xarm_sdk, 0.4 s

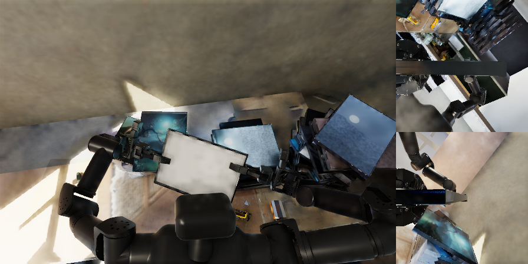R 328 -140 444, 30 95 -4, 58 -22 -78, 21. L 367 139 398, -34 -94 0, -58 21 78, 21. Camera -12 12 1349, 48 0 -88, 1 -100 1
right.set_servo_cartesian([328.4, -140.1, 444.5, -92.8, -38.4, -16.0])
right.set_gripper_position(171)
left.set_servo_cartesian([367.3, 138.7, 398.0, 89.7, -38.5, -19.4])
left.set_gripper_position(170)

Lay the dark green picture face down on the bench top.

right.set_servo_cartesian([339.7, -132.6, 388.7, -90.8, -18.1, -17.0])
right.set_gripper_position(0)
left.set_servo_cartesian([369.6, 148.8, 365.9, 89.8, -18.2, -20.2])
left.set_gripper_position(0)
